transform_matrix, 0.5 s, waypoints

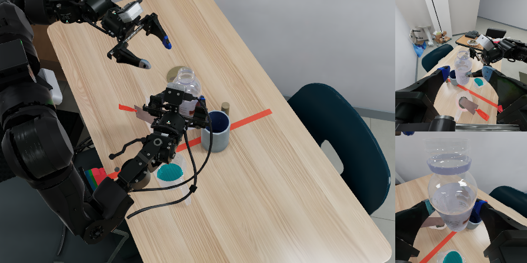R 341 -1 250, 64 73 -26, 75 -66 1, 72. L 301 65 344, 46 -85 -25, -88 -48 -1, 69. Camera 96 -607 1145, 22 47 -85, 91 -41 0
right matrix: 0.165 0.755 0.635 0.341 0.205 -0.656 0.726 -0.001 0.965 0.011 -0.263 0.250; gripper: 0.072
left matrix: 0.115 -0.879 0.462 0.301 -0.227 -0.476 -0.849 0.065 0.967 -0.008 -0.254 0.344; gripper: 0.069

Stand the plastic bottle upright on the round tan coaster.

right matrix: 0.166 0.755 0.634 0.341 0.201 -0.656 0.728 -0.001 0.965 0.007 -0.261 0.250; gripper: 0.030
left matrix: 0.111 -0.877 0.468 0.320 -0.235 -0.481 -0.845 0.040 0.966 -0.016 -0.259 0.336; gripper: 0.068
